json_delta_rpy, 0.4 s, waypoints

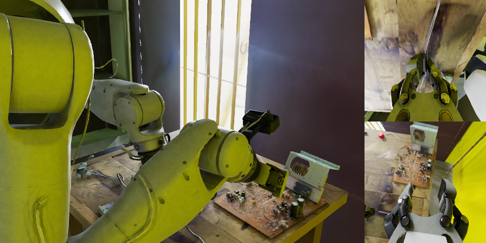R 444 -238 155, 79 18 -58, 27 -96 6, 66. L 292 -52 42, 7 -29 -95, -95 -31 2, 4. Camera -90 -696 553, 52 77 -36, 83 -56 0

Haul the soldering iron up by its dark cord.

{"right": {"position": {"x": -24.1, "y": -0.7, "z": -16.5}, "rotation": {"roll": -6.4, "pitch": -0.4, "yaw": 9.4}, "grip": 0.46}, "left": {"position": {"x": 14.4, "y": 33.5, "z": 56.4}, "rotation": {"roll": -3.1, "pitch": -2.7, "yaw": 2.6}, "grip": 0.00}}
